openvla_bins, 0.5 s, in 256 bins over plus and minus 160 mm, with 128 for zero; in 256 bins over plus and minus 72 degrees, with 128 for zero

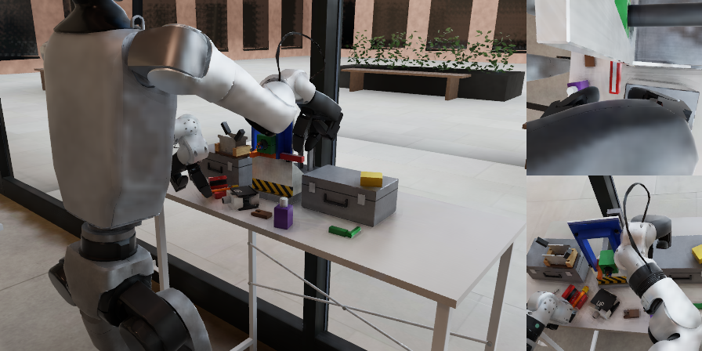R 89 -60 982, -31 91 28, 55 -7 83, 32, tips -25 67 129, -26 107 126, -56 47 56. L -138 39 1091, 42 86 30, -37 -13 92, 25, tips 11 61 125, 9 91 130, 44 34 51. Camera 381, 0 -95 -30

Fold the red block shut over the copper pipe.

128 128 128 128 128 128 76 128 128 128 128 128 128 128 128 128 122 110 125 133 136 127 84 128 127 128 128 128 128 128 128 128
